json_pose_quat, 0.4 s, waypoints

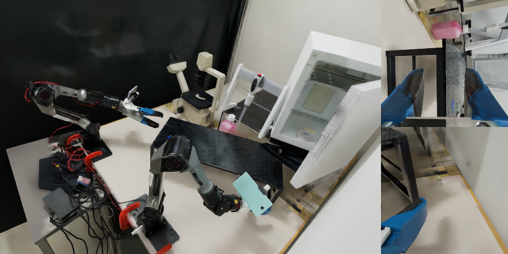R 388 -518 74, 89 -27 -37, -30 -95 -1, 63. L 278 86 170, 74 -62 -28, 14 -26 95, 63. Camera -272 -663 862, 58 54 -61, 74 -66 12
{"right": {"position": [0.388, -0.518, 0.074], "rotation": [0.078, 0.819, -0.128, 0.554], "gripper": 0.063}, "left": {"position": [0.278, 0.086, 0.170], "rotation": [0.529, 0.742, 0.299, 0.283], "gripper": 0.063}}

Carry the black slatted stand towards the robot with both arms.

{"right": {"position": [0.390, -0.521, 0.076], "rotation": [0.084, 0.818, -0.126, 0.555], "gripper": 0.062}, "left": {"position": [0.277, 0.085, 0.174], "rotation": [0.536, 0.737, 0.302, 0.280]}}
